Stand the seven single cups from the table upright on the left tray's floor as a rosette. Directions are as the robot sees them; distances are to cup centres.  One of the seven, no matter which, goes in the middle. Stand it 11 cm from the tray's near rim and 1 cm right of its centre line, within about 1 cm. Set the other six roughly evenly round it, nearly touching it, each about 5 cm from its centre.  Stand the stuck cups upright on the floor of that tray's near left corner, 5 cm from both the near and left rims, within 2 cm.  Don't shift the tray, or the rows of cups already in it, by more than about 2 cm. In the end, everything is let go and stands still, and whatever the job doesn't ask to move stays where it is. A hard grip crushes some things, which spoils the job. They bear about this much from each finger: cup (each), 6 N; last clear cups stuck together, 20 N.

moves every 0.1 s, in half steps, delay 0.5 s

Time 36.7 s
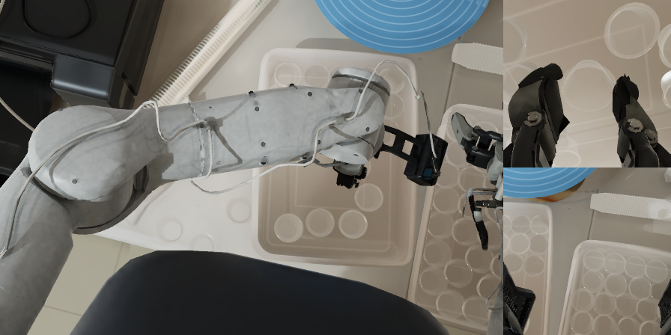C580 R586702306504558581600500495121e574700185 L544744294520598493467500406040e460657277

L500504500500500500505
hold
hold
hold
hold
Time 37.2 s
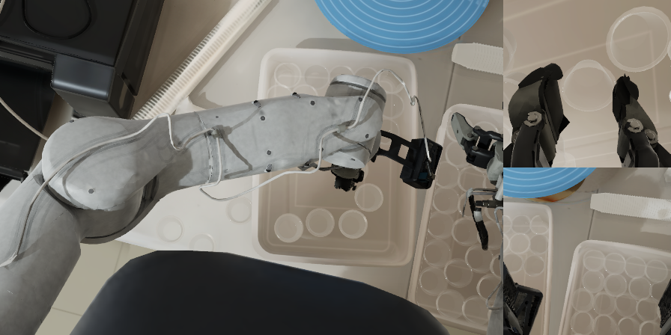C580 R586702306504558581600500495121e574700185 L544749294520598493467500405040e462659275

L492482497
L484464494
L446450483500496496500
L412444473499492494500
L381456463498486492506e336516517
L378462456497484488506e329520494
L371474446494480487500
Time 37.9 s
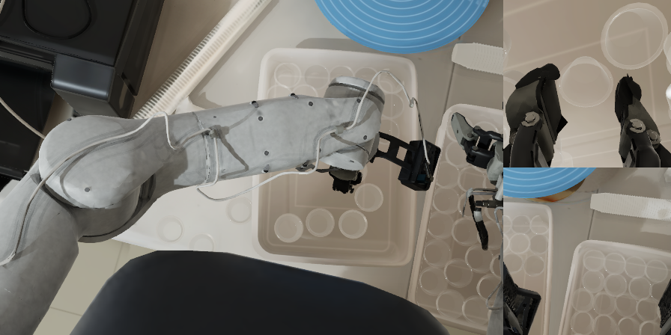C580 R586702306504558581600500495121e574700185 L542748293520598492467499406044e458660276

L370476448498480486500
L368480449498478486500
L366484450497478488500
L367494452499480489500e354474405
L367502452499480489500e365462391
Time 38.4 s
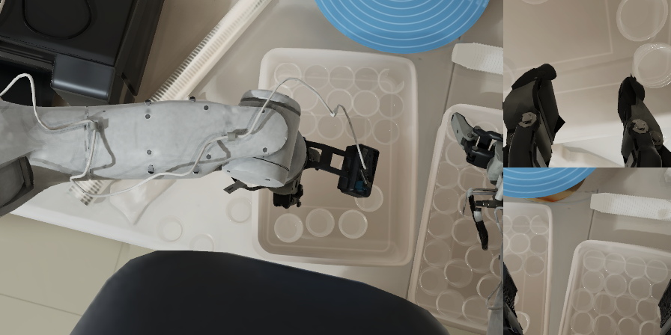C580 R586702306504558581600500495121e574700185 L517738286526596494479500402049e425660279

L393528455497484493500
L417548468497488495500
L455550479498492496500
L474546488
L494524496
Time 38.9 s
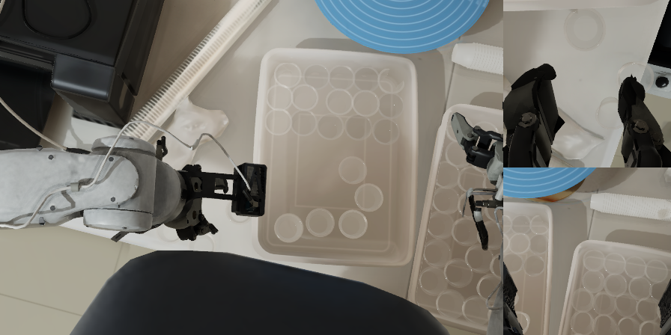C580 R586702306504558581600500495121e574700185 L484735275538593500498501400049e388656265

L497508499
hold
hold
L502510499
L502520499
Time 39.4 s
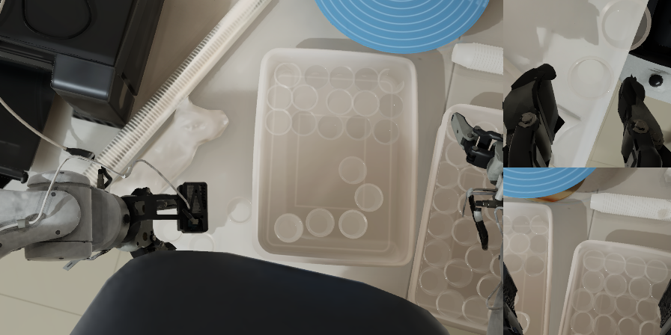C580 R586702306504558581600500495121e574700185 L471744269542591503505501400049e376651252

L500526496
L499526498
L499518498
L500512500
L502506499500498500488
L500502500500498500488
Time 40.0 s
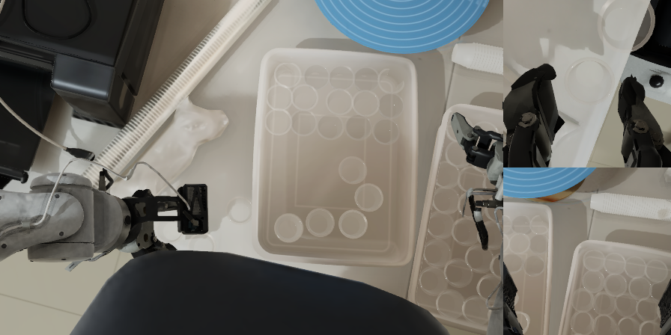C580 R586702306504558581600500495121e574700185 L470747269542591503505501400049e376653252

L499500498500500500492
hold
hold
hold
L502480499
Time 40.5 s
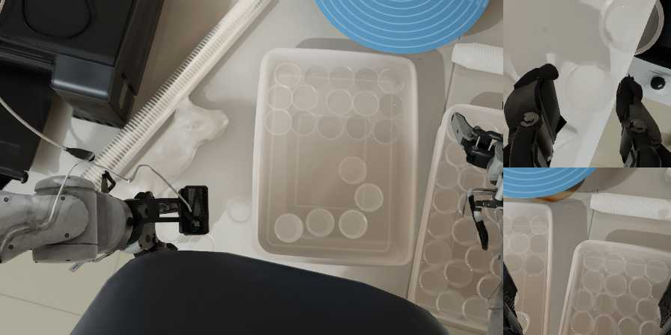C580 R586702306504558581600500495121e574700185 L470751269541591503506500400043e377654252

L504462500
L527430510502498499500
L545408516502494499500
L587416526503492496500
L616438532503490496500
L637464533503488496500e601582555
L639482537502486499500e619586546
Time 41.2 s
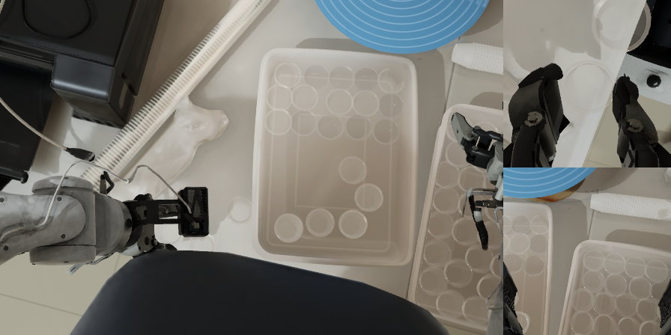C580 R586702306504558581600500495121e574700185 L471746268541591502506499400040e378654253

L642496531499484498500
L639500532501484497500
L637506533501486497500
L632512533500488500500
L608528527500490500500
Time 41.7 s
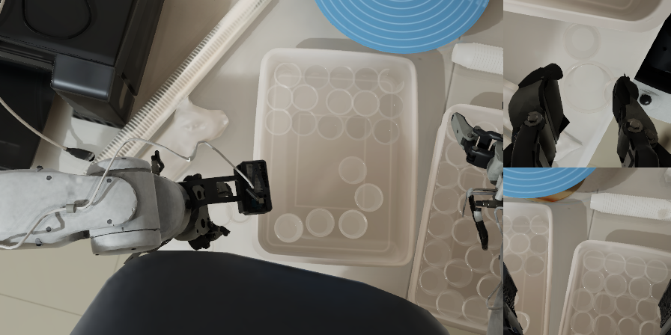C580 R586702306504558581600500495121e574700185 L494732274540591507516501401040e392662263

L584542523500492500500
L544546513501494502500
L520540504
L504524500
L502508499
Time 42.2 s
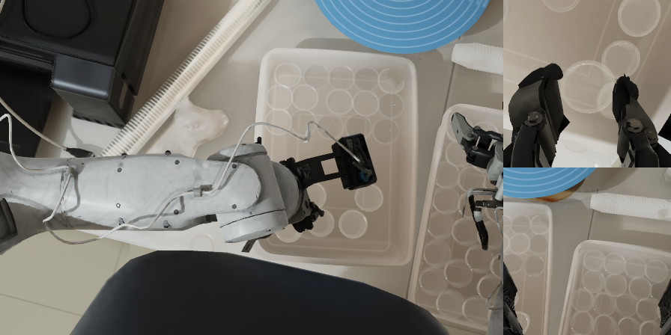C580 R586702306504558581600500495121e574700185 L528734281540591512528500404039e423674270

hold
hold
hold
hold
L500514500
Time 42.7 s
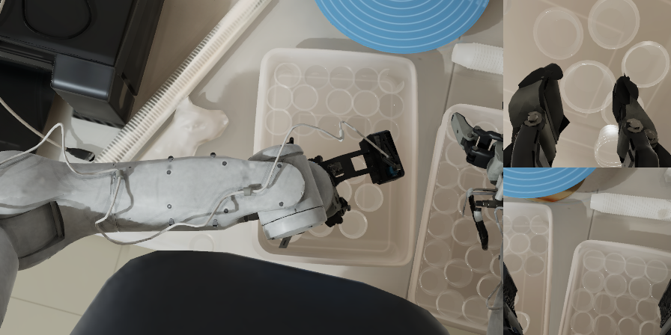C580 R586702306504558581600500495121e574700185 L536742284539591513531500405039e434677269

L500526500
L500534496
L502532495
L502524495
L503516496
L503508496500498500505
L501502497500498500505
hold
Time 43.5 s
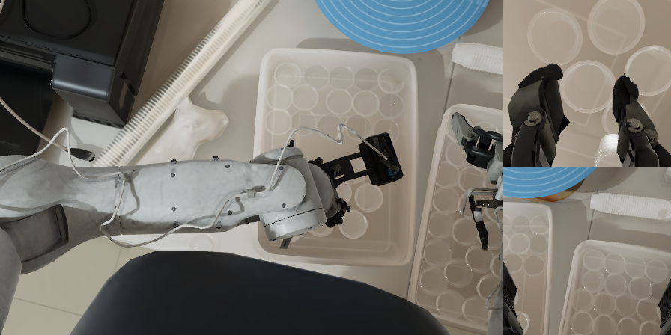C580 R586702306504558581600500495121e574700185 L537747284540591514531501405039e435678268

hold
hold
hold
L497482499
L495464498
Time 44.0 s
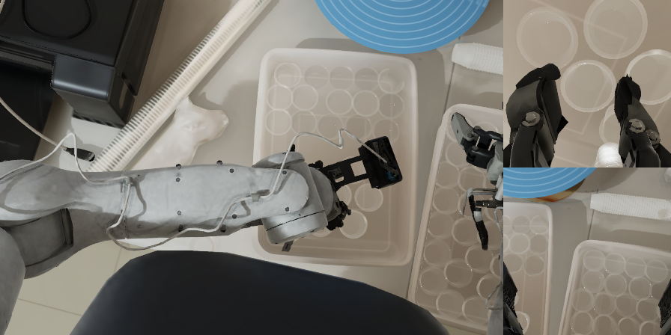C580 R586702306504558581600500495121e574700185 L537750283539591514532501405043e435679267

L469442499500504496500
L444428498501508493500
L405442496503514492506
L384458488506518489506e358482474
L368478487503518488500e345476451
L368486478500518487500
L382502484501514488500
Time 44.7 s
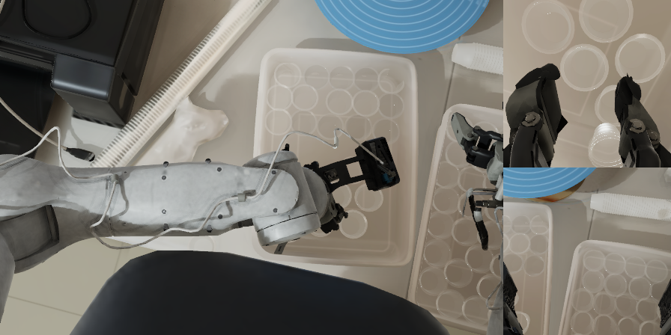C580 R586702306504558581600500495121e574700185 L533742282541591512530500405044e429677268

L398514486501514493500
L436540490500510496500
L467558496500506496500
L489558494
L497546499500502500500e510522489
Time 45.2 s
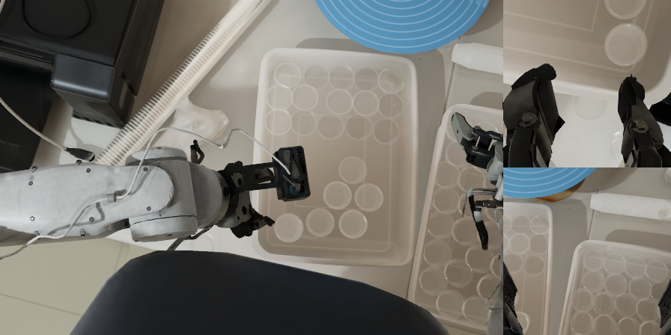C580 R586702306504558581600500495121e574700185 L505734278552585507514500401049e397670261

L504522500e509518491
L503508501
hold
hold
hold
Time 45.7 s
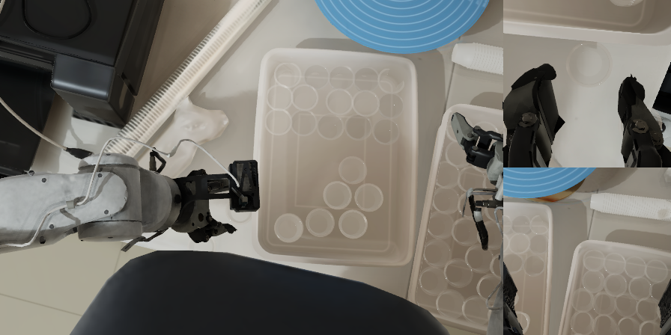C580 R586702306504558581600500495121e574700185 L494744276556582504507501400049e386666255

hold
hold
hold
hold
L504510500
L509520500
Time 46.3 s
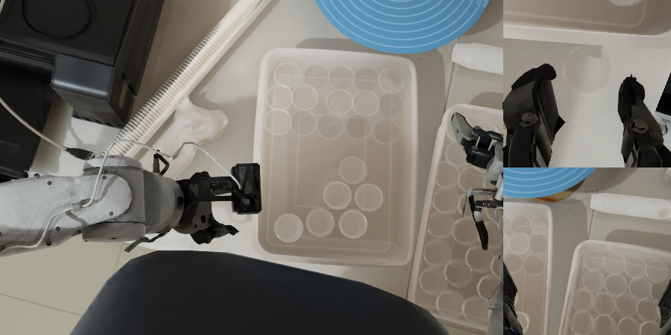C580 R586702306504558581600500495121e574700185 L495746276557582504506500400049e387668254

L509526500
L508526498
L505520497
L505514496
L501508497498500501488
L501502497498500501488
L499500498500500500492
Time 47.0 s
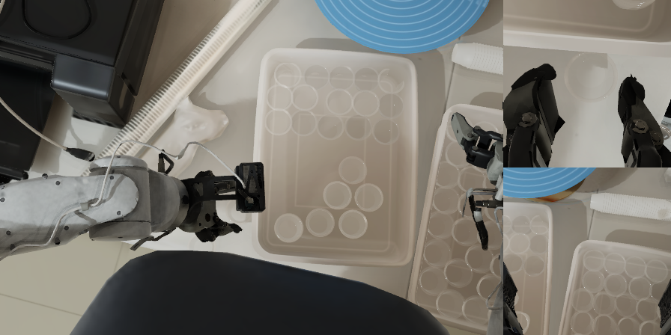C580 R586702306504558581600500495121e574700185 L496749277557582504506501400049e389670254

hold
hold
hold
L492482497
L486464498
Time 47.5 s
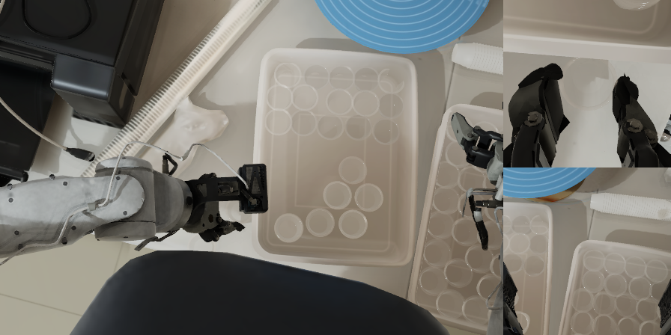C580 R586702306504558581600500495121e574700185 L497751277557582504506500400039e390671254

L476430500500502500500
L469404505502504499500
L479404512504506498500
L491416513e479474497
L524448524502504499500e514508511
L553474533502504499500
L591506544502508499500
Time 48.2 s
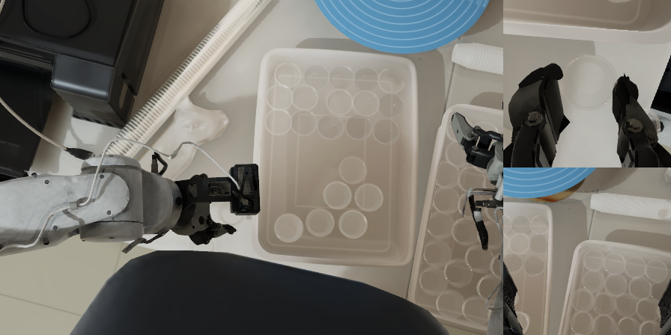C580 R586702306504558581600500495121e574700185 L493743275556583502505499400039e387667254

L610524552502508499500
L618536553500508500500
L615542552500508500500
L599540546500506500500e609534522
L582538539e595526511
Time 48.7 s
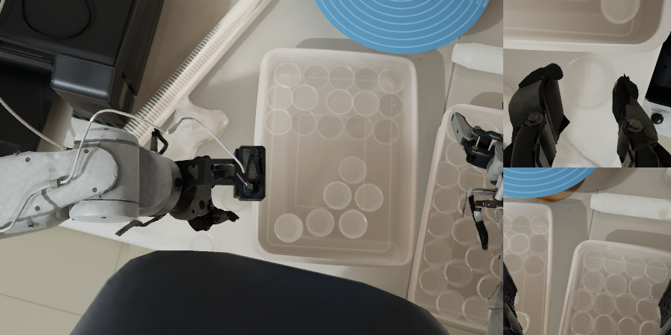C580 R586702306504558581600500495121e574700185 L498730280556583500501500400039e389665257

L554532526500500500500
L532528516
L512516507
L504506503
hold
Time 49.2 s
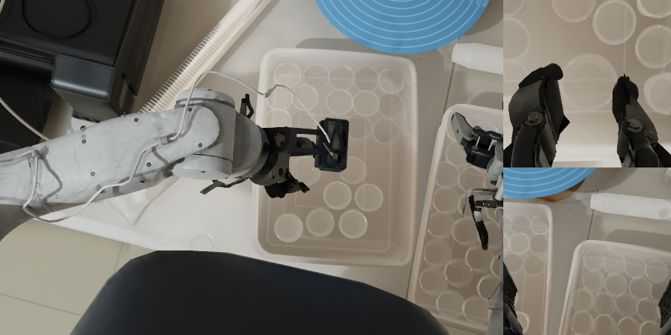C580 R586702306504558581600500495121e574700185 L524739291556582497494500400039e415675267

hold
L501512502
L500526500
L499532498
L500534496
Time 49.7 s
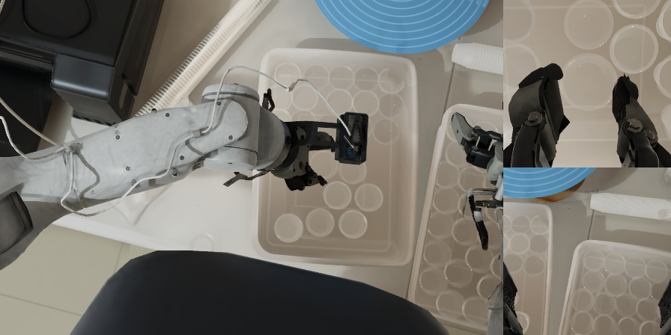C580 R586702306504558581600500495121e574700185 L530743294556583497494500400039e423677268

L502524499
L501516497
L502506499500502500505
L501504497500502500505
hold
hold
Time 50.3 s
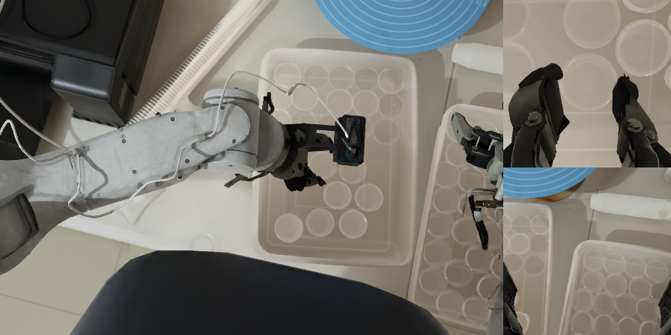C580 R586702306504558581600500495121e574700185 L530749295557582497494501400039e424678267

hold
hold
L499480498
L496460497
L475432485
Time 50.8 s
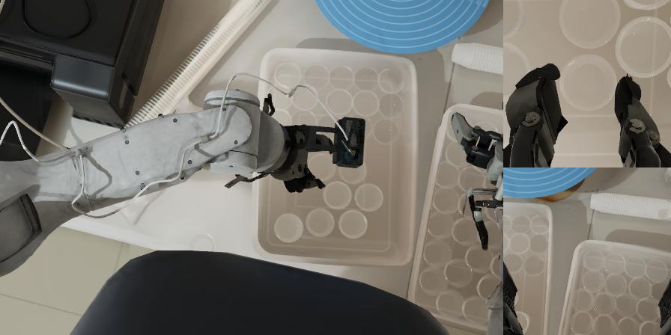C580 R586702306504558581600500495121e574700185 L530750294556582497493501400043e424678267

L453418475
L420438451501500497507
L397462431499500498507e385494448
L380490417e379490431
L384496417
L382508418
L383514420
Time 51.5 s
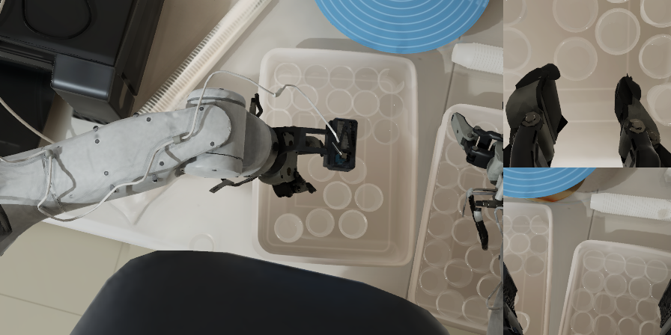C580 R586702306504558581600500495121e574700185 L524738290556582497493501400045e414676265

L402532431
L421546444
L454546464
L475542481e493508477
L493524494e502512486
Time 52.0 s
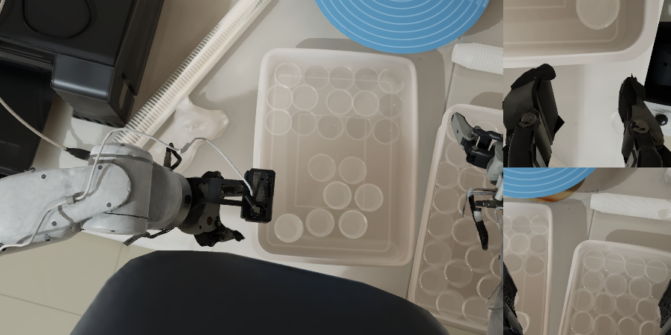C580 R586702306504558581600500495121e574700185 L495736272557582497493501400050e387670251

L498508496
hold
hold
hold
L501510502
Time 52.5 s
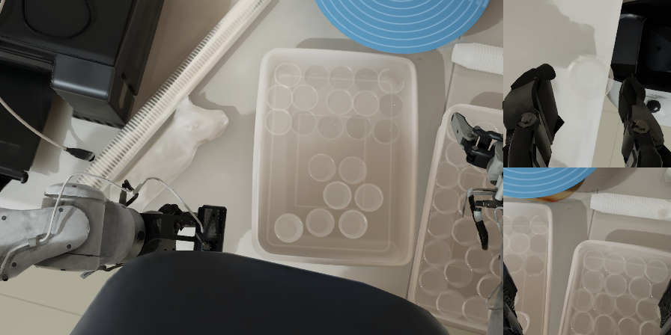C580 R586702306504558581600500495121e574700185 L482745262556582496493500400050e377664242

L501520502
L498526501
L499526498
L498520496
L500514496
L498508496500500500487
L499504498500500500487
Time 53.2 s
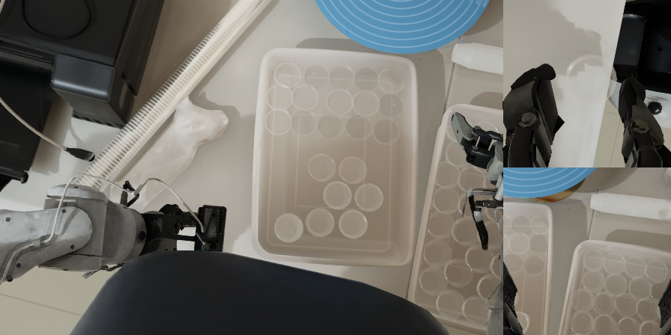C580 R586702306504558581600500495121e574700185 L482748263557582497493501400050e378665241

L499502498500500500492
hold
hold
hold
L499482498
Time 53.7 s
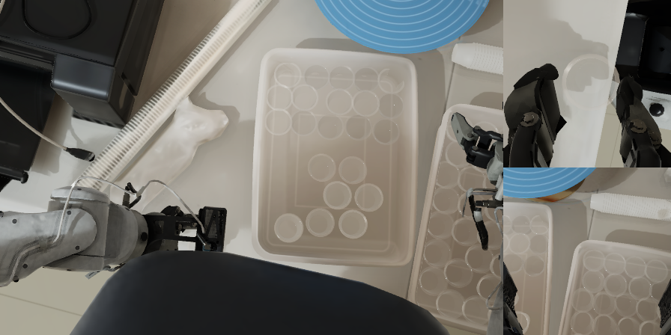C580 R586702306504558581600500495121e574700185 L482751263557582497493501400043e378666241

L500462500
L516426510
L530402521
L565410540
L589430553
L616454563e596574550
L622474571e617574551
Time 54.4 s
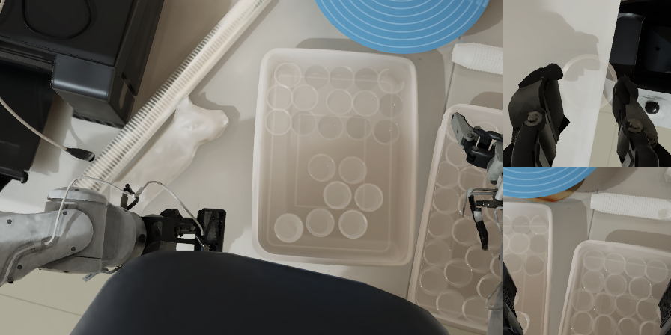C580 R586702306504558581600500495121e574700185 L482747262556583495493499400039e379666242

L622496567
L614510564
L581538546
L554558530
L522558514
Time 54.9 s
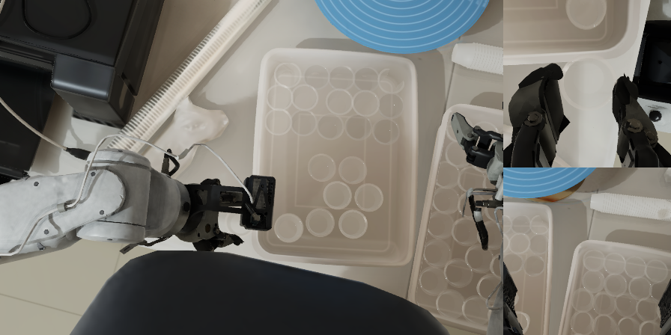C580 R586702306504558581600500495121e574700185 L501731272556583496493500400039e390673251

L509542505
L502520504
L502508499
hold
hold
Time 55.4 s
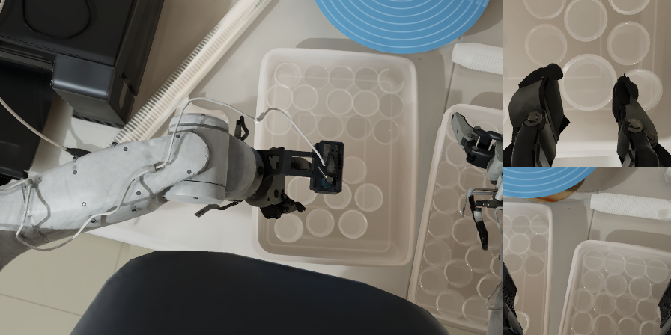C580 R586702306504558581600500495121e574700185 L522739283557582497493501400039e412682258

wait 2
L502512499
L501526502
L501532497
L503532496
L505522496
L505516496
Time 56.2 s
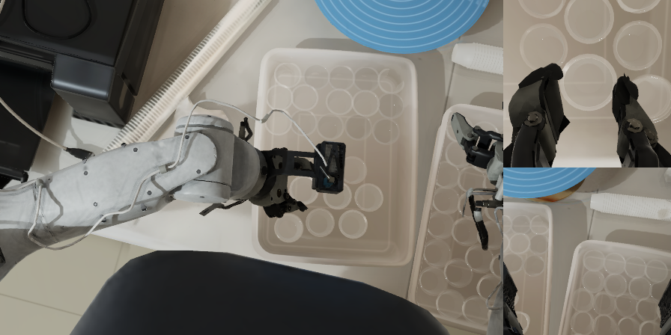C580 R586702306504558581600500495121e574700185 L522743284557582497493501400039e414683258

L503506496498500501505
L501502497498500501505
hold
hold
hold
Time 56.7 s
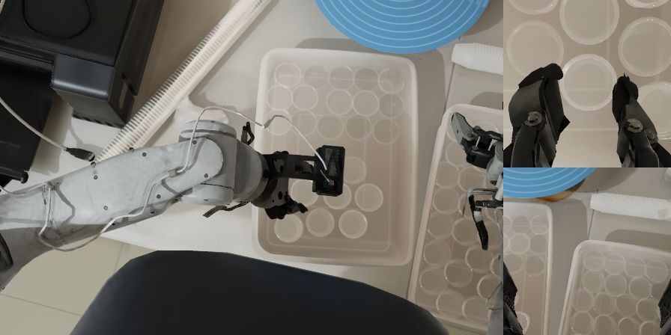C580 R586702306504558581600500495121e574700185 L523750284557582497493501400039e416684257

hold
L506480499
L510458498
L529412495
L543384493
L549378492503502496540e534498515
L541390494503502496540e536496516
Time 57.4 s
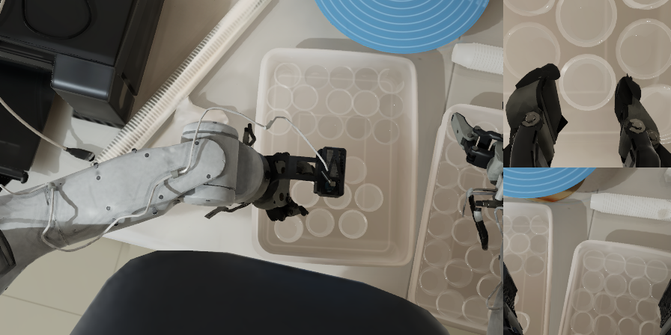C580 R586702306504558581600500495121e574700185 L523750283556583496493500400043e417684257

L529420495503500496540
L518442500503500496525
L507472501501500497514
L504486503502500499505
L501496502
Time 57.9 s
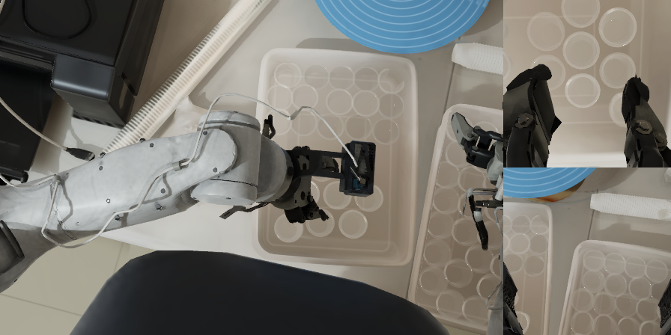C580 R586702306504558581600500495121e574700185 L530729281555583495493499400065e421683261

L503496501
hold
hold
hold
hold
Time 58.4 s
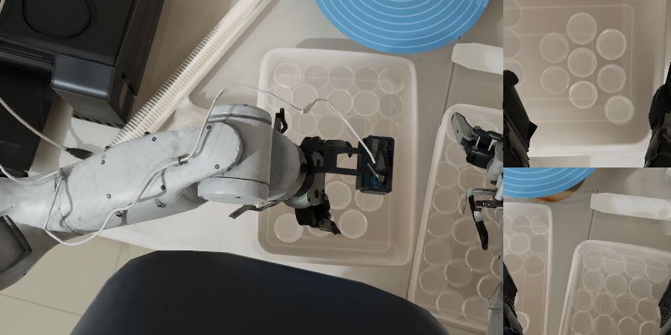C580 R586702306504558581600500495121e574700185 L533720281556583496493500400100e424682263

hold
hold
hold
hold
hold
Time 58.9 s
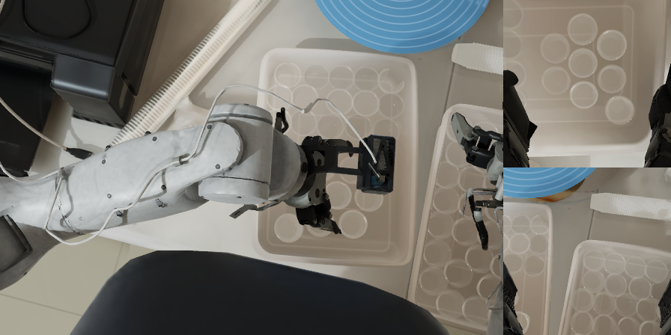C580 R586702306504558581600500495121e574700185 L533719281556583496493501400100e424682263

hold
hold
hold
hold
hold
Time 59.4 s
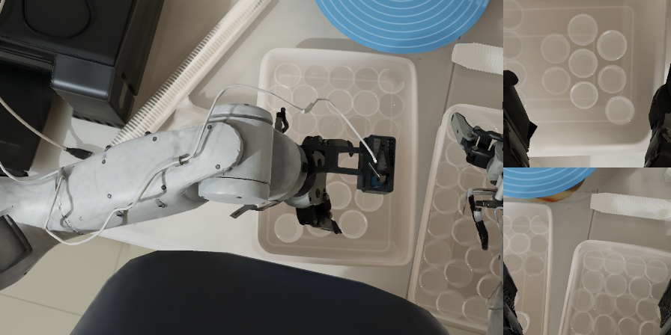C580 R586702306504558581600500495121e574700185 L533719281556582496493501400100e424682263

done
